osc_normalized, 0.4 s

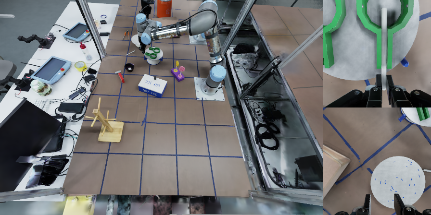R 601 -217 261, -1 0 -100, 63 78 -1, 36. L 612 50 110, 1 0 -100, 33 94 0, 11. Camera 467 1124 1014, -4 -47 -88, -100 -2 5

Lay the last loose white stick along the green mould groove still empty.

[0.000, 0.000, 0.000, 0.000, 0.000, 0.000, 0.18, 0.001, 0.000, 0.109, -0.001, 0.009, 0.000, 0.50]
